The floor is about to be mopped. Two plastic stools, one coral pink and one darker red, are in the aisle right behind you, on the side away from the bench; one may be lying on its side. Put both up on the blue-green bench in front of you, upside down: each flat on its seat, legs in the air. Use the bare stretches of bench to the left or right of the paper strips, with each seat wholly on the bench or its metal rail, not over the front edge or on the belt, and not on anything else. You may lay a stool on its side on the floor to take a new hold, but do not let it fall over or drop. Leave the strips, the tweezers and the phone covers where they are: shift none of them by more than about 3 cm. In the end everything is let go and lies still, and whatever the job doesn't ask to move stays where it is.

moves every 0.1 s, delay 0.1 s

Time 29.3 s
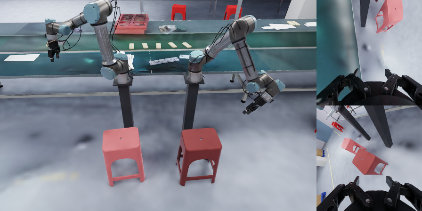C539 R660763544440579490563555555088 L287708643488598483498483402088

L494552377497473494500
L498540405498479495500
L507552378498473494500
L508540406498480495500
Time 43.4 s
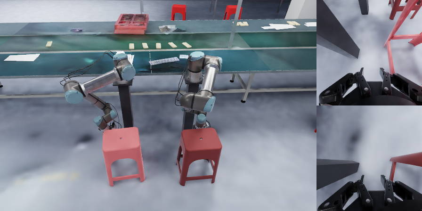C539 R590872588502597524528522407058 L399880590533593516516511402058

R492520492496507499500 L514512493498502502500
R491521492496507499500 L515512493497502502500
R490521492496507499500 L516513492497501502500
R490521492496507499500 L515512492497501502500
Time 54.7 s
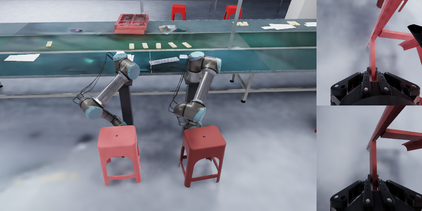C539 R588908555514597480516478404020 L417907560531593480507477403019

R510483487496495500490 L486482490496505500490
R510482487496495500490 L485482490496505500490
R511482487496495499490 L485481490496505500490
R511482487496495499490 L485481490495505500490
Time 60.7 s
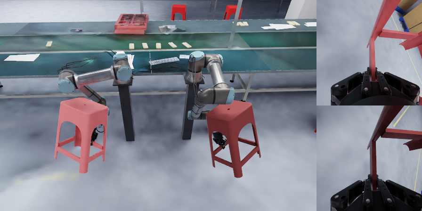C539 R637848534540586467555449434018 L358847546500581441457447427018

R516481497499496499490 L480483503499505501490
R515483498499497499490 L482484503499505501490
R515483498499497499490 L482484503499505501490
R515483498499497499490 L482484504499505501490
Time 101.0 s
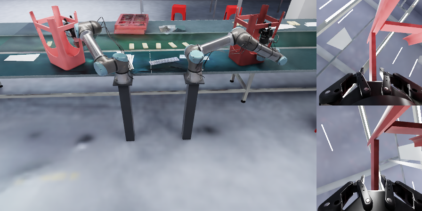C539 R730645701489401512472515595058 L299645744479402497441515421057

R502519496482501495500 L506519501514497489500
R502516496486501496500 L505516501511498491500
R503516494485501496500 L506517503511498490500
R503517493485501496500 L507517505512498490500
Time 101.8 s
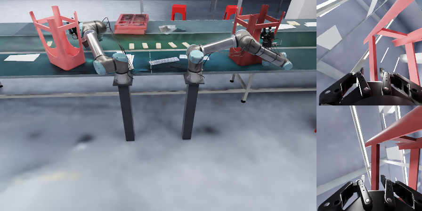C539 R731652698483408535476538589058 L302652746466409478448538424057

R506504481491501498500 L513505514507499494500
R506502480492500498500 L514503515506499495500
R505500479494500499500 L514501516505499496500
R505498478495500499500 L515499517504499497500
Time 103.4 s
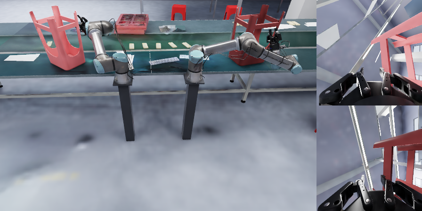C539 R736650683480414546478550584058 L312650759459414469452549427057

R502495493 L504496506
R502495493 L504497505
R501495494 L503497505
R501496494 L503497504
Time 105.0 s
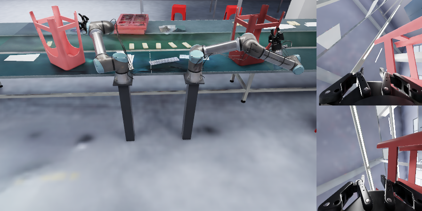C539 R737649678480414547478550583058 L314648762459414468452550428057

R500496499
R500496499
R500496500
R500497500
R499497500
hold
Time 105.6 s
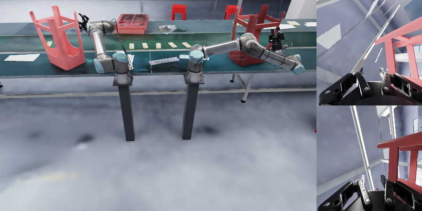C539 R737648678480414547478550583058 L315648763459414468452550427057

hold
hold
hold
hold
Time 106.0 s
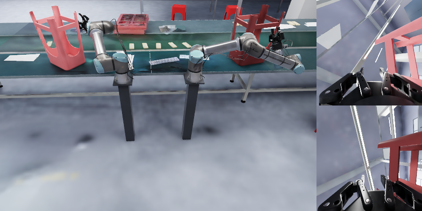C539 R737647678480414547478550583058 L315648763459414468452550428057

hold
hold
hold
hold
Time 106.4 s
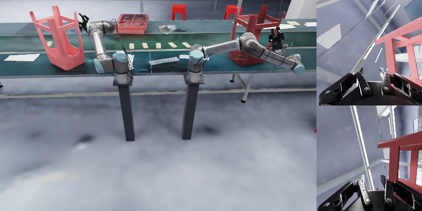C539 R737647678480414547478550583058 L315648763459414468452550428057

hold
hold
hold
hold
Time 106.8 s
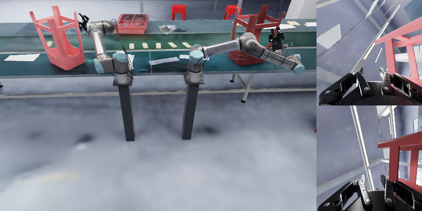C539 R737647678480414547478550583058 L315648763459414468452550428057

hold
hold
hold
hold
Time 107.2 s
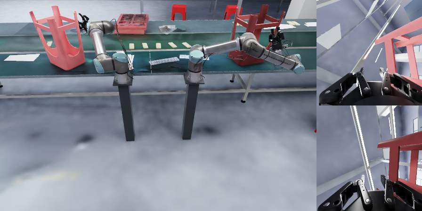C539 R737647678480414547478550583058 L315648763459414468452550428057

done
